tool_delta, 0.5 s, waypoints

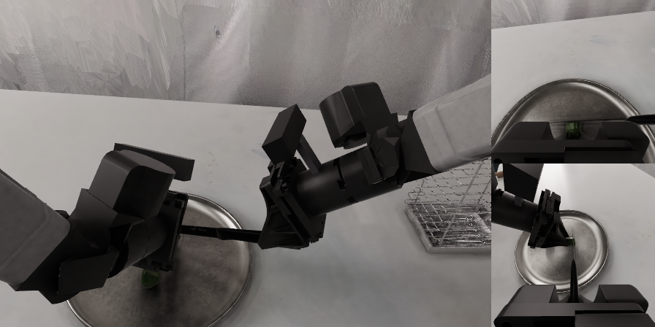R 65 400 341, -74 66 16, 28 9 95, 14. L -82 447 355, 20 59 78, 97 0 -25, 20. Camera 464, 5 62 78, 100 -8 0

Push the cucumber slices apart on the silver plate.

R490494501501497501487 L500499500500501500497
